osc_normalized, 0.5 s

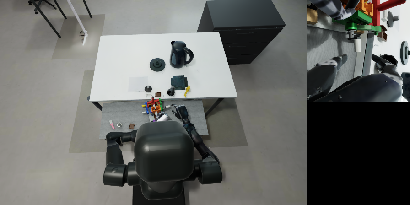R 443 -117 44, 59 51 -62, 65 15 74, 42, tips -1 94 169, -4 157 182, -10 98 117, -31 99 119, -48 100 120. L 414 -29 36, 95 15 -29, 15 -99 -2, 13, tips -6 115 156, -7 156 166, 8 110 110, 33 113 109, 41 114 111. Camera 40 24 1092, 40 1 -92, -2 -100 -2

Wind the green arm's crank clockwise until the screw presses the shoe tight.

[0.000, 0.000, 0.000, 0.000, 0.000, 0.000, 0.11, 0.000, 0.000, 0.000, 0.000, 0.000, 0.000, 0.000, 0.000, 0.000, 0.000, 0.000, 0.000, 0.000, 0.000, 0.000, 0.025, 0.024, 0.001, -0.005, -0.012, 0.018, 1.00, 0.000, 0.000, 0.000, 0.000, 0.000, 0.000, 0.000, 0.000, 0.000, 0.000, 0.000, 0.000, 0.000, 0.000, 0.000]
